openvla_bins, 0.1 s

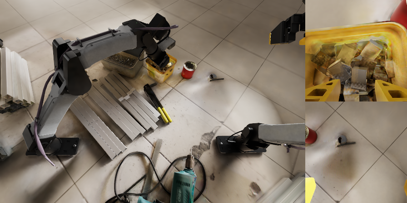R 434 -194 380, 0 -2 100, 100 1 0, 94. L 48 -212 623, 39 8 92, 67 66 -34, 36. Camera 552, 2 -47 -88

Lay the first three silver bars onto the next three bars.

128 128 128 128 128 128 255 125 127 121 129 129 130 98
